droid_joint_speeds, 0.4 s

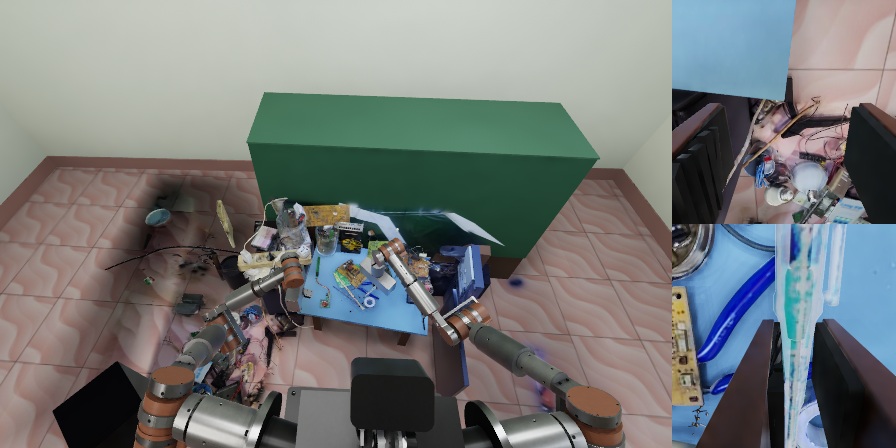R joints -40 103 72 -52 -3 95 77, 548 -61 59, 19 -8 -98, -68 -73 -7, 12. L joints -126 -78 138 -106 -40 116 20, 443 238 108, 0 -1 -100, -100 3 0, 44. Camera -93 63 1229, 63 4 -78, 5 -100 -1

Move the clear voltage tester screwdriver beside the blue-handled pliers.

[0.10, 0.03, -0.06, 0.45, 0.07, -0.41, 0.17, 0.91, 0.00, 0.00, 0.00, 0.00, 0.00, 0.00, 0.00, 0.38]
